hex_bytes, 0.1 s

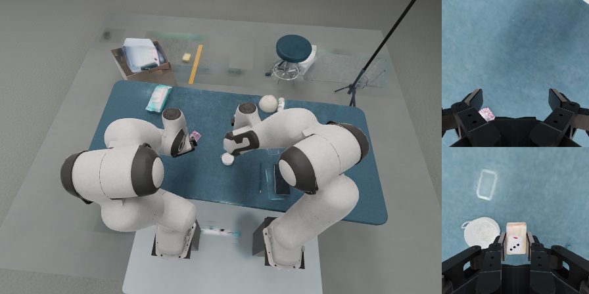R 108 1074 555, 0 100 -2, 99 0 11, 24. L -177 1065 526, 0 100 0, -92 0 -40, 85. Camera 1168, 1 89 46, 100 -1 0

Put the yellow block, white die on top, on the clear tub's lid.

7C9762849800800800FEA800800800800800800016
